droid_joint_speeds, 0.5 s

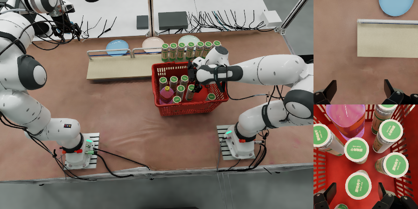R joints 17 -20 23 -158 34 147 -74, 306 -244 170, 1 26 -97, 100 -6 0, 81. L joints -2 3 0 -96 0 93 -4, 549 496 398, -9 0 -100, 1 -100 0, 89. Camera -293 11 1165, 44 -1 -90, -6 -100 -2

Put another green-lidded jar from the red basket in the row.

[0.03, 0.15, 0.00, -0.02, 0.04, 0.17, -0.03, 0.10, 0.00, 0.00, 0.00, 0.00, 0.00, 0.00, 0.00, 0.00]
